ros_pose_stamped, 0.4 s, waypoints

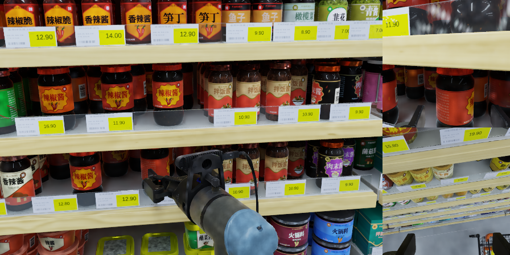R 371 -458 -124, 49 1 -87, -1 -100 -2, 88. L 390 592 -88, 89 46 2, 46 -89 0, 76. Camera -376 527 236, 96 2 -29, 2 -100 -1
right_pose: {position: {x: 0.3713, y: -0.4582, z: -0.1235}, orientation: {x: -0.968, y: 0.005, z: -0.251, w: 0.008}}
right_gripper: {position: 0.0876}
left_pose: {position: {x: 0.3896, y: 0.5919, z: -0.0878}, orientation: {x: -0.681, y: -0.167, z: -0.693, w: 0.167}}
left_gripper: {position: 0.0763}

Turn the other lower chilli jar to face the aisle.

left_pose: {position: {x: 0.4605, y: 0.6273, z: -0.0872}, orientation: {x: -0.681, y: -0.163, z: -0.695, w: 0.163}}
left_gripper: {position: 0.0765}
